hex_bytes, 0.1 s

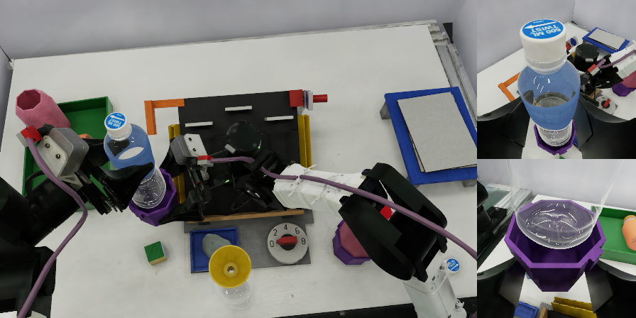R -158 731 272, -93 0 -37, -37 0 93, 75. L -168 557 278, 68 4 73, 74 -3 -68, 53. Camera 888, -2 90 44, 100 2 0

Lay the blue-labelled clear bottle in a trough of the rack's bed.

800800800800800800989832801800800800800DAB
